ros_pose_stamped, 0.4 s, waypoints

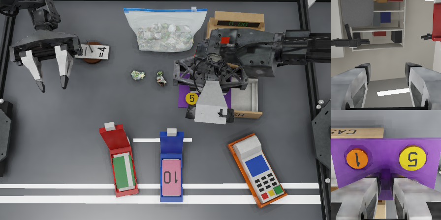R 102 -102 111, 0 -1 -100, 7 100 -1, 10. L 104 244 131, -97 -19 -16, 19 -98 -1, 39. Camera -158 -16 826, 28 1 -96, 0 -100 -1
right_pose: {position: {x: 0.1015, y: -0.1024, z: 0.1114}, orientation: {x: 0.036, y: 0.999, z: -0.003, w: 0.002}}
right_gripper: {position: 0.0099}
left_pose: {position: {x: 0.1041, y: 0.2437, z: 0.1312}, orientation: {x: 0.757, y: 0.079, z: -0.647, w: 0.058}}
left_gripper: {position: 0.0394}

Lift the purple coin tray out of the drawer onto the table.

right_pose: {position: {x: 0.0775, y: 0.0123, z: 0.1030}, orientation: {x: 0.034, y: 0.999, z: -0.001, w: 0.002}}
right_gripper: {position: 0.0000}
left_pose: {position: {x: 0.1041, y: 0.2437, z: 0.1313}, orientation: {x: 0.757, y: 0.079, z: -0.646, w: 0.058}}
left_gripper: {position: 0.0405}
